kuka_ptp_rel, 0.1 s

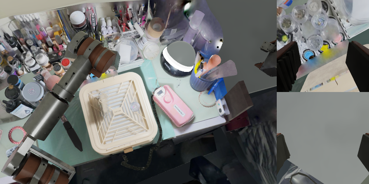R joints -79 53 102 -120 41 114 -19, 461 -438 105, 30 2 -95, 63 -76 18, 72. L joints -141 -99 133 -57 -24 88 -24, 613 88 107, 20 -12 -97, -50 -86 0, 49. Camera 218 88 1021, 27 -9 -96, -32 -95 0

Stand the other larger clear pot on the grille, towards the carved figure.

L: PTP_REL {A1 -0.26, A2 0.04, A3 -0.10, A4 0.90, A5 -0.07, A6 -0.82, A7 0.52}
